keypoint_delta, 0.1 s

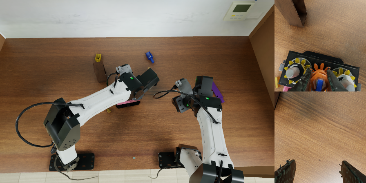R 205 734 307, -22 86 45, 89 0 45, 56. L -45 710 373, -27 76 59, 91 0 42, 19. Camera 878, 1 90 43, 100 -2 0

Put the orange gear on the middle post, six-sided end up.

R500500500496500498504500502 L500499500516499508486499495
